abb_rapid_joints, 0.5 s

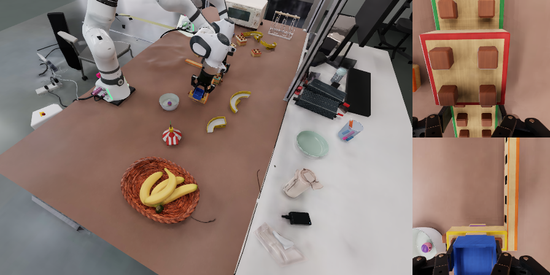R joints 58 26 -42 -117 23 118 -99, 480 -358 103, -29 -2 -96, 94 19 -29, 52. L joints -58 46 9 -95 -31 150 -119, 472 -28 14, 2 -26 -96, 100 7 0, 64. Camera 851 -1151 851, -20 55 -81, 90 43 7
T_ROB_R: MoveAbsJ [57.6,26.1,-42.2,-116.9,22.6,117.8,-98.7], vmax, fine, tool0;
T_ROB_R: g_MoveTo 52.4;
T_ROB_L: MoveAbsJ [-57.9,46.3,8.7,-94.8,-31.5,150.0,-119.0], vmax, fine, tool0;
T_ROB_L: g_MoveTo 63.7;

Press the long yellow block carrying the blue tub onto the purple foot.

T_ROB_R: MoveAbsJ [56.2,29.8,-41.3,-115.1,25.5,116.7,-96.4], vmax, fine, tool0;
T_ROB_R: g_MoveTo 12.2;
T_ROB_L: g_MoveTo 23.7;
